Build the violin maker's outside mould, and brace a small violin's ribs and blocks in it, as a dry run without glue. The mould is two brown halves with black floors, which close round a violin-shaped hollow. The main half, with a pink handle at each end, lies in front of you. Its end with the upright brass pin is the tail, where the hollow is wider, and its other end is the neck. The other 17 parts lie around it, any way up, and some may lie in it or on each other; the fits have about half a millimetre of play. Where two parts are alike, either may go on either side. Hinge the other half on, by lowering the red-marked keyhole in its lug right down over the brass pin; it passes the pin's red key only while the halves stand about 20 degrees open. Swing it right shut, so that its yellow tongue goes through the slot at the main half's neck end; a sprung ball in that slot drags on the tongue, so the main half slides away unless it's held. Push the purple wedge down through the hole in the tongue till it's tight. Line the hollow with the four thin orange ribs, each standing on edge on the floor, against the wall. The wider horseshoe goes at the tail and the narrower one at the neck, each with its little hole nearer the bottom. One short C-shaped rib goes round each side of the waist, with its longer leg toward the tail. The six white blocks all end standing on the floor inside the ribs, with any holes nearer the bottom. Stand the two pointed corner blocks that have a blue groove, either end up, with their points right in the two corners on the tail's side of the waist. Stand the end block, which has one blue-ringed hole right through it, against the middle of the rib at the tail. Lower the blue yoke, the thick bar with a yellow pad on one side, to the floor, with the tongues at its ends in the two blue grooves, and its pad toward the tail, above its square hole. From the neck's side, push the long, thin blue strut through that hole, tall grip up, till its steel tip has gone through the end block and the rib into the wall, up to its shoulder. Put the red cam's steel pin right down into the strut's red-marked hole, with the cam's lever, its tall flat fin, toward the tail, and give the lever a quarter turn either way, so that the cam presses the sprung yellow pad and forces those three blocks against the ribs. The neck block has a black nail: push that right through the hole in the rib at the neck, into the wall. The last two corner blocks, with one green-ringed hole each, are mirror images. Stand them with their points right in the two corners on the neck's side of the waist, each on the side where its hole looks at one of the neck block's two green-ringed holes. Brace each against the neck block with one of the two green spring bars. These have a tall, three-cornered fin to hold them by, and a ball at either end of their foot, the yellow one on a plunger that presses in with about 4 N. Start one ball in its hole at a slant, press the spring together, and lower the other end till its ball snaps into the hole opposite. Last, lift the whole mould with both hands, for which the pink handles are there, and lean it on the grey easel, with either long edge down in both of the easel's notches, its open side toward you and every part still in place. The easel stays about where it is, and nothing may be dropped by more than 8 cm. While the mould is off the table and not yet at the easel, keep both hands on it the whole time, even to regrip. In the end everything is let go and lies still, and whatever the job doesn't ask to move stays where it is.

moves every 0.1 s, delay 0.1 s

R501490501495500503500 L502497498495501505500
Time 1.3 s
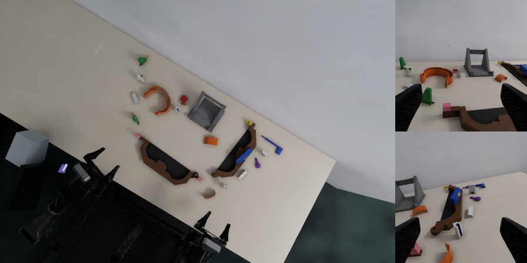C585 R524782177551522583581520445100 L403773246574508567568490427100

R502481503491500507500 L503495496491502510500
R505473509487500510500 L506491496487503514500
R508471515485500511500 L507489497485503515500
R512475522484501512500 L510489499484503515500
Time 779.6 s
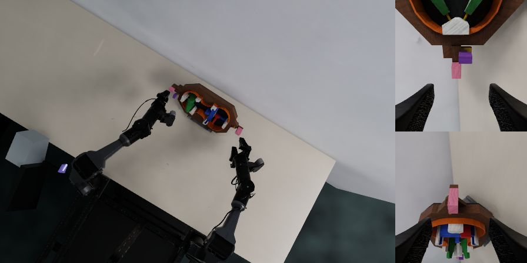C585 R546794261496554584464577448070 L461792316532564570464577447070

R502494498 L500497501
R503494498 L500497501
R503494498 L500497501
R502494498 L500497501
R502494498 L501497500
R502494498 L501497500
R502494498 L500497500
R502494498 L500497501
R502495498 L500497501
R501497499 L500498501
L500498501
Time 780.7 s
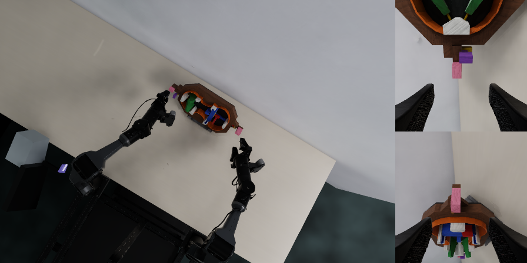C585 R547793261496554584464578449070 L461792316532564570464577447070

L501497500
L501497500
L500498501
L500498501
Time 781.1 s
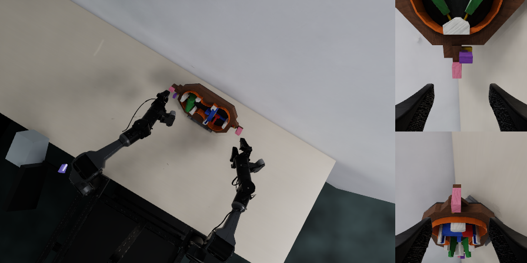C585 R547793261496554584464578449070 L461792316532564570464577447070

L501498500
L501497500
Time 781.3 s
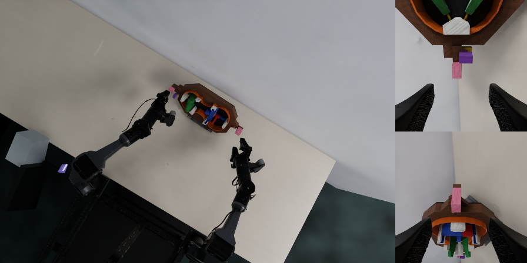C585 R547793261496554584464578449070 L461792316532564570464577447070

done
